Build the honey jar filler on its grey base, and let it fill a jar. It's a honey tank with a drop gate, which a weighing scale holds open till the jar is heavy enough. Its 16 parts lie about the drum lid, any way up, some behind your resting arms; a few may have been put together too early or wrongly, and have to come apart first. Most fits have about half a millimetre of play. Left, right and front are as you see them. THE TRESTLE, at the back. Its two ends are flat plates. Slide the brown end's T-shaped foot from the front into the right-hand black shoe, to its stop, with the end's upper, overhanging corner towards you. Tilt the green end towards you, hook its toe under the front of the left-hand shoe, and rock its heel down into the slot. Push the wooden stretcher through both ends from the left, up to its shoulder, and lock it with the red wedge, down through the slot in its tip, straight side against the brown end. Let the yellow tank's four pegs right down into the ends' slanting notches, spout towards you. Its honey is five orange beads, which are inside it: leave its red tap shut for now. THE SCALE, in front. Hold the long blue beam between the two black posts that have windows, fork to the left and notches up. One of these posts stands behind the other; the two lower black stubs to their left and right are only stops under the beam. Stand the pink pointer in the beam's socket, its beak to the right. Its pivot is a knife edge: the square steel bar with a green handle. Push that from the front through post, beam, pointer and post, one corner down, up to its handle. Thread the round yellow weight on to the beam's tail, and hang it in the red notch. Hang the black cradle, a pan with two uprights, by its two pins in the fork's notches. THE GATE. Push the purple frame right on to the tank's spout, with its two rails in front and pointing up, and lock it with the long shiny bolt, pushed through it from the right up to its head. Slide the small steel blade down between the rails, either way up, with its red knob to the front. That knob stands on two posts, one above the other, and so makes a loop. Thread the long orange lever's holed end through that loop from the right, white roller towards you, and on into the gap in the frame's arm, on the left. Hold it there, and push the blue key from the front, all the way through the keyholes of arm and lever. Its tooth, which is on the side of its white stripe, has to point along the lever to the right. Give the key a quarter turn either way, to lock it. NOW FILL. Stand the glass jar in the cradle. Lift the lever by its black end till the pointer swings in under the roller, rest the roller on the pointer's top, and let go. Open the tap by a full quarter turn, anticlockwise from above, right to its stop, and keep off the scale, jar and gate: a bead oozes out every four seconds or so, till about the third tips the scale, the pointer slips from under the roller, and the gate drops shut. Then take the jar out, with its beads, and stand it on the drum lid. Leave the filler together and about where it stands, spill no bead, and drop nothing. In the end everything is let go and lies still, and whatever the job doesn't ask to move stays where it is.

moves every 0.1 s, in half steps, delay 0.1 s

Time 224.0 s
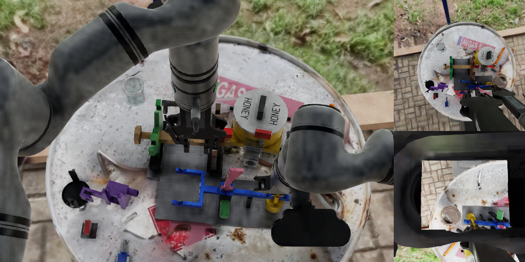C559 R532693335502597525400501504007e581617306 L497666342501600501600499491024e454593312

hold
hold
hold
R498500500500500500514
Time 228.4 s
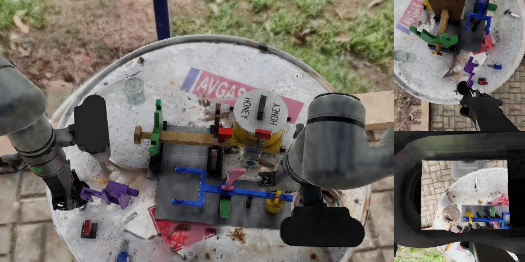C559 R532683333501597525400500504017e582611306 L440700335500600500510500401020e404615296

L500502500500500500480
L500502500500500500480
L500500500500500500491
hold
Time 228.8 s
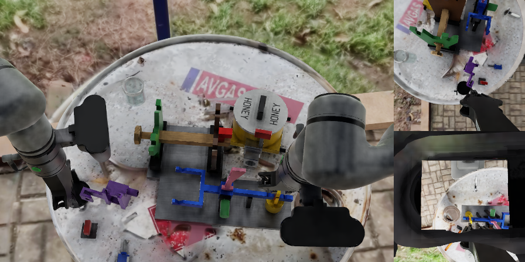C559 R532683333501597525400500504017e582611306 L440700335500600500510500401003e404614296

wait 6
R500480500 L502470500
R500460500 L504440500498502500498
R498450504 L520410503500508500498
R498450504 L532398502502514500498
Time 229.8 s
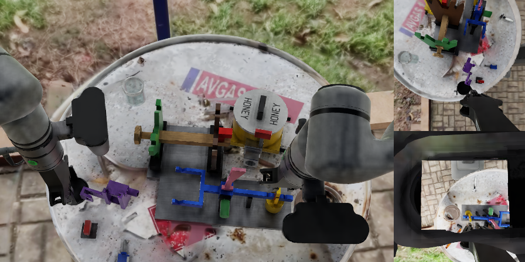C559 R532677332501597525400500504017e582608306 L442690334500600499508499400003e406610298

R498470502 L570412502502520500498
R498490502 L596432498502522500498
L624464494500526498498
L630488492500526498498
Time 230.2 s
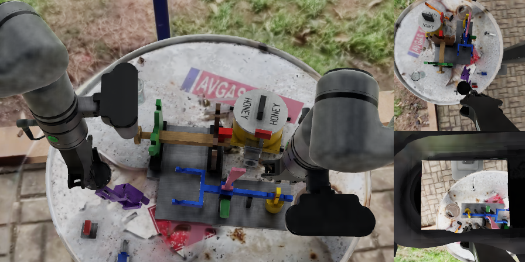C559 R532673332501597525400500504017e581605306 L456676334500600500496500400003e414604304

L618516491500528498498
L598534492500526500498e578534529
L562550494500516500498e549544517
L536558494500510498498
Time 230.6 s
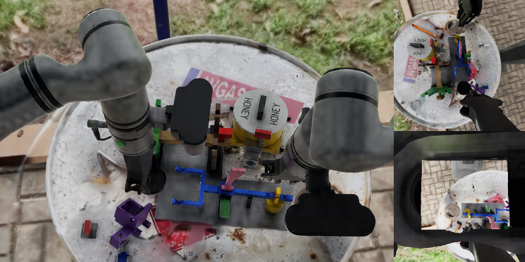C559 R532673333501597525400500504017e581605306 L479682332501600500478500402003e430607311

L512536499
L506510498
hold
hold
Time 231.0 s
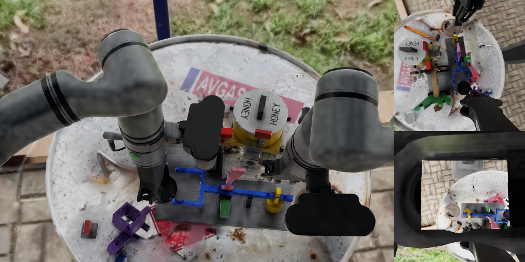C559 R532673333501597525400500504017e581605306 L480686332501600500477500403003e432611312

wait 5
L502500500
L504500500
L504500500
hold
L504500500
L508500500
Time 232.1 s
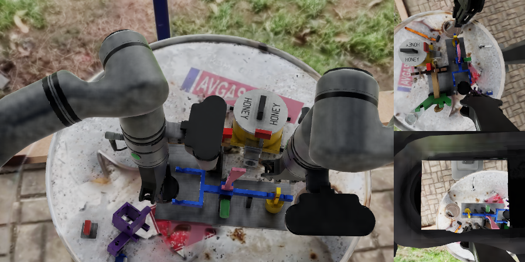C559 R532673333501597525400500504017e581605306 L481686332501600500476500403003e432611312

L510500499
L512502499
L512502499
L512502499
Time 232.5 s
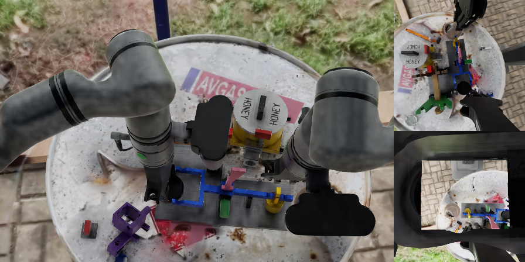C559 R532673333501597525400500504017e581605306 L483686332501600500476500403003e434611312

L508502503500498500498
L504500508500496500498
L506500506500492502498
L510500503500490502498
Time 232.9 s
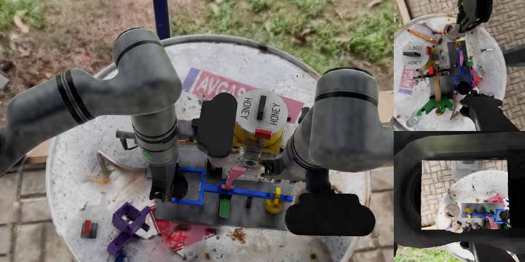C559 R532673333501597525400500504017e581605306 L485686333501600500480500402003e436611313

L510502499500492500498
L510502499500492500498
L510502499500494500498
L508502500500494500498
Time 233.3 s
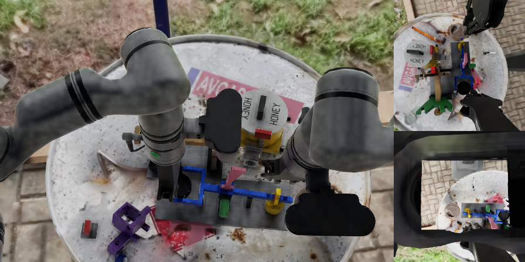C559 R532673333501597525400500504017e581605306 L487686333501600500486500401003e438611313

hold
hold
hold
hold
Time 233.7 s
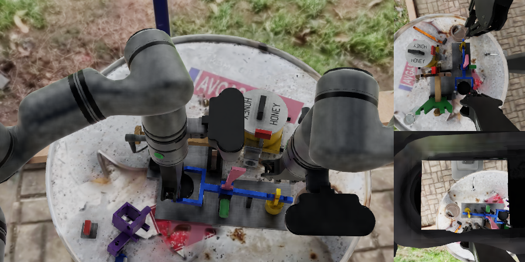C559 R532673333501597525400500504017e581605306 L488687333501600500488500401003e439611313

L504504500
L508508498
L508514498500498500498
L504518496
L500514496500498500498
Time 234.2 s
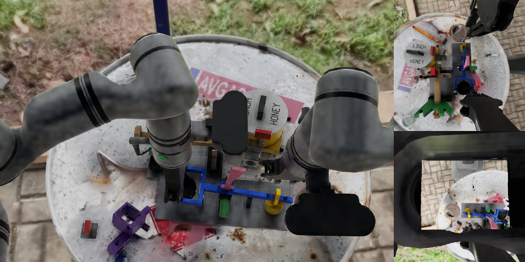C559 R532673333501597525400500504017e581605306 L489689332501600500488500401003e439612313

L498512498
L500514498500498500498
L500514496
L500514496498498500498
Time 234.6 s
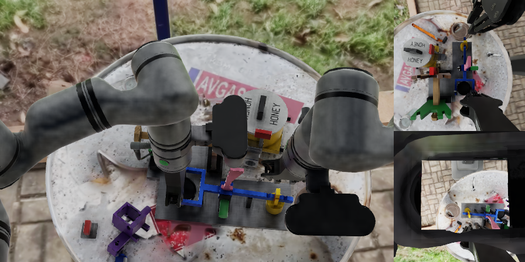C559 R532673333501597525400500504017e581605306 L489691332501600501490501401003e439614313

L500514498
L500510498
L500504498
hold
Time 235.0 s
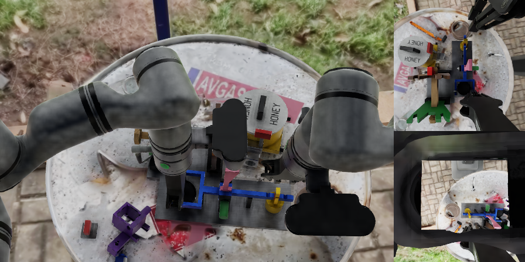C559 R532673333501597525400500504017e581605306 L489693332501600500490500400003e439615313

hold
L498502498500498500514
L498502498500498500511
L500500500500500500508
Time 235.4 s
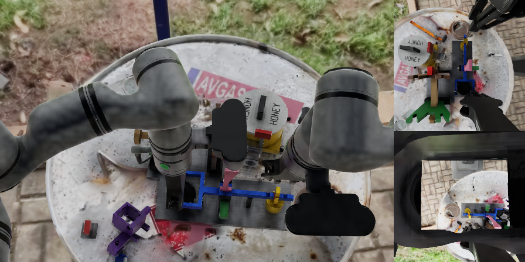C559 R532673333501597525400500504017e581605306 L489693332501600500491500400013e439615313

hold
hold
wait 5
L498472500500498500540
L498446502502496500540
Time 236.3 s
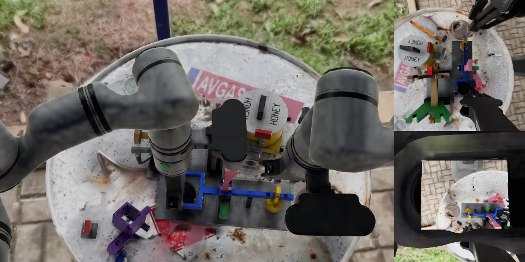C559 R532673333501597525400500504017e581605306 L489692332501600500492500400025e438613313

L489428521508480494536
L478426533513466489518
L456444563517456487507
L443464584519450483500
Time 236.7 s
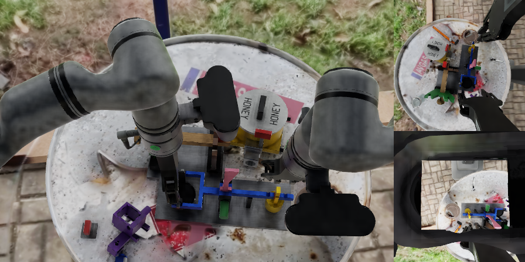C559 R532673333501597525400500504017e581605306 L486679337506600507509507401061e433608312

L430480601517450481500
L428488605515456481500
L426498607513456479500
L428504605511458477500
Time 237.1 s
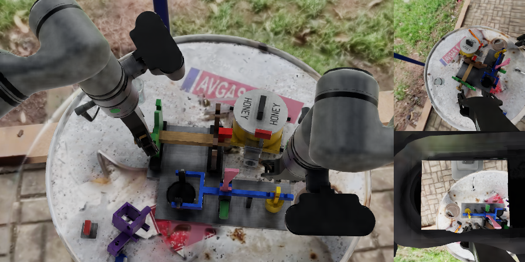C559 R532673333501597525400500504017e581605306 L474675357515596522544514411061e421608308

L428514601510454475500
L434520596510452473500
L449538579508454471500
L464554562508458469500
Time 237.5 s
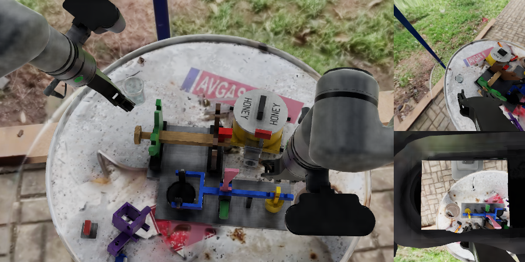C559 R532673333501597525400500504017e581605306 L459678381524589538576508435061e414615304

L487560541505474480500
L498558528501486490500
L511530513500494494500
L502512500
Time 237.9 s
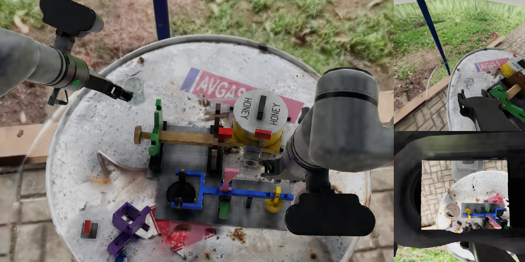C559 R532673333501597525400500504017e581605306 L458688387527586544584501446061e413622302

hold
hold
L504508508
L509516515
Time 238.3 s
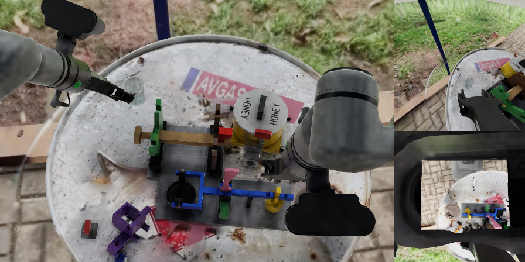C559 R532673333501597525400500504017e581605306 L458688387527586544584501446061e415623303

L520524525
L524530531
L526538528
L526540524
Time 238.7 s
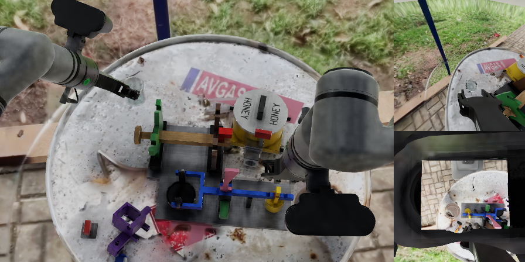C559 R532673333501597525400500504017e581605306 L461695394527586544585501447061e422624306

L519534517
L517526513
L512512505
L510502501
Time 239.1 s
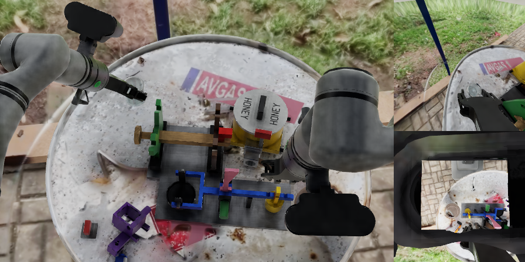C559 R532673333501597525400500504017e581605306 L463701396527586544584501446061e428626308

L504498502
hold
hold
hold
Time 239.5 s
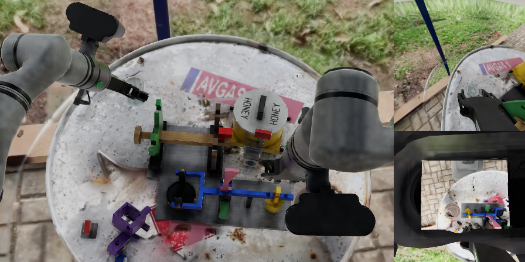C559 R532673333501597525400500504017e581605306 L463701396527586544584501446061e428626308

L502500500502502500460
L502500500502500500460
L498502498500500500460
L496502500500500500460
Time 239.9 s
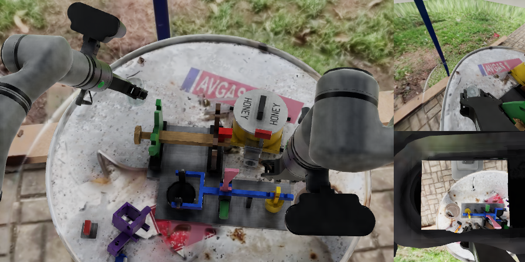C559 R532673333501597525400500504017e581605306 L464700397528585544584501446046e428626308

L496502500500500500460
L498500498500500500460
hold
hold
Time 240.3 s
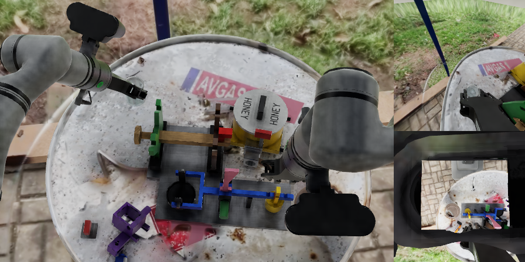C559 R532673333501597525400500504017e581605306 L464700397528585544584501446046e427626308

hold
hold
L500470498
L502438496
L506402494
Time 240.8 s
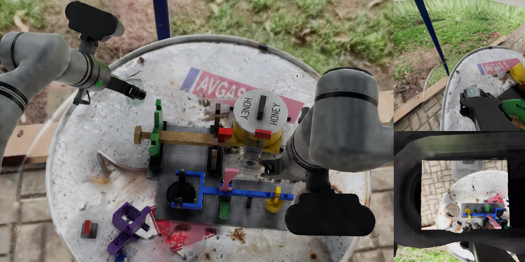C559 R532673333501597525400500504017e581605306 L464695395527586543584500446046e425623308

L511384485
L520386461502504502490
L530398436
L539428411
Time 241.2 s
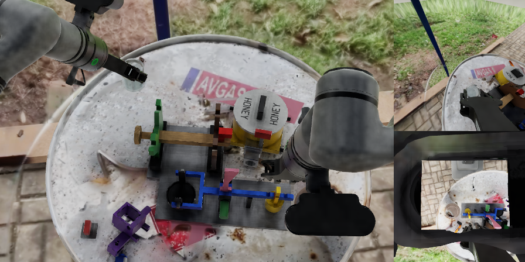C559 R532673333501597525400500504017e581605306 L469673386528586543584500445046e418616306

L542452395
L543478385500504500490
L545488387
L547504383
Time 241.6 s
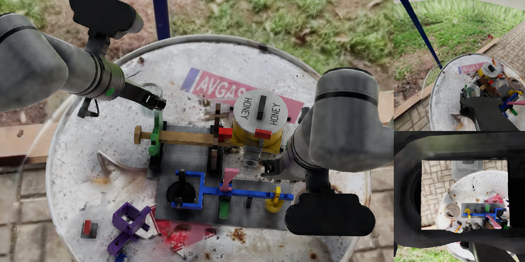C559 R532673333501597525400500504017e581605306 L478667366529586543583500445046e412613303

L551510385500504502490
L544528399
L543540415502506500490
L529552448
